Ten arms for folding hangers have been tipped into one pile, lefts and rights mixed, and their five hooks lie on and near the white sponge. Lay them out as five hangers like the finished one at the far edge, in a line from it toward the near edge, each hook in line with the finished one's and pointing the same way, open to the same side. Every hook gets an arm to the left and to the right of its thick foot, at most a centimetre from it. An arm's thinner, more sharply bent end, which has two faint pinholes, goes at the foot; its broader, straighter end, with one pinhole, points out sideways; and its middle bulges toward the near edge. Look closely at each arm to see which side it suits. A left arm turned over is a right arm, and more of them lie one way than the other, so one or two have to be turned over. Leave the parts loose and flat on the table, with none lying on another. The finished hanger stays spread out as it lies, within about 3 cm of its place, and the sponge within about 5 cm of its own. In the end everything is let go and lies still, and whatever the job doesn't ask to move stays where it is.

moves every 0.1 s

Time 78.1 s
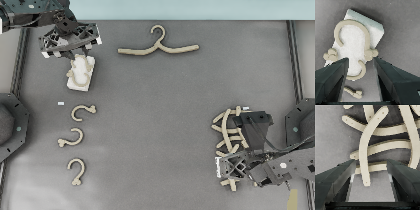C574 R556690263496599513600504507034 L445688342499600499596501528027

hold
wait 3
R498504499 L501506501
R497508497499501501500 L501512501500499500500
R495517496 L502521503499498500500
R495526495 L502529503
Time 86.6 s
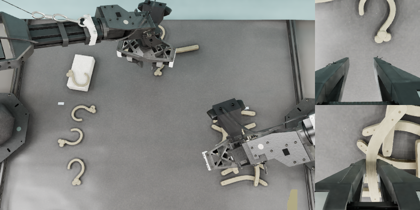C574 R549695274498599510593498537010 L492693336499600501599501486026

R469496556497470496491 L439502463500454500500
R470498557497469496490 L437504463499454500500
R469497558497467497490 L436505464499454501500
R470498558497466498491 L435507463498454501500
R470498558497465499491 L434509463498455502500
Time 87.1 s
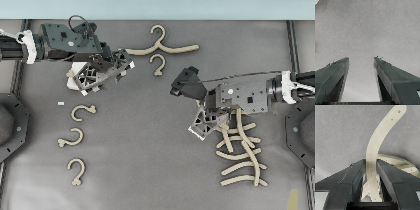C574 R538694298501600505558495582010 L464691320501600500581499559026

R469497558497464499490 L435510463498456502500
R469497559497462500491 L444515468498463503500
R468497559497461501491 L452521473498470503500
R472500552498467502491 L468528482498481504500
R476504545498472502490 L481532490499490504500
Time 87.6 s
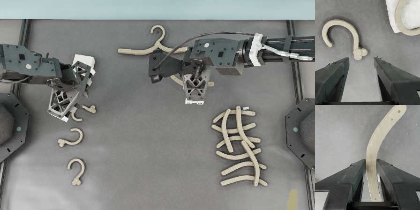C574 R527695322502600501500499600010 L446695308503600500543499590026

R482509530499483502491 L490533495499496504500
R487511519499492503491 L493534496499499505500
R491512510500497503491 L493529497498500506500
R492511506 L493525497498500506500
R492507506 L491519497498500506500
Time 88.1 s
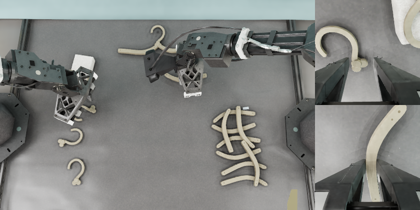C574 R525701327502600500487500599010 L447702308503600500541498591026

R494505505 L490515497498500505500
R495502504 L489513497498500505500
R497500505 L489513497499500505500
R496498505 L489513497499500506500
R496498504 L489512497499500506500
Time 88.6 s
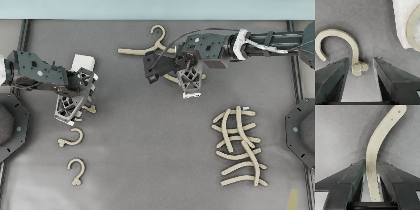C574 R524703327501600500487500599010 L446703308503600500541499591026

R496498504 L492509497499500504500
R496498504 L495505498
R497501504 L497503498
R499504503 L499502499
R499504501
